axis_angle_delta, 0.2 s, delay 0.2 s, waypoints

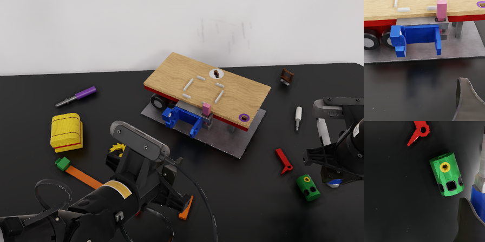R 265 -233 88, 11 2 -99, -6 -100 -3, 21. L 279 50 126, 73 -47 -50, -56 -83 -3, 23. Camera 14 19 567, 62 2 -78, -1 -100 -3

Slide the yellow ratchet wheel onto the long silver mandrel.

right position: -2.9 5.7 -0.6; rotation: 0.29 -0.66 -0.69 2.3; gripper: 0.0
left position: 0.0 0.0 0.0; rotation: -0.52 -0.50 0.69 0.5; gripper: 2.2
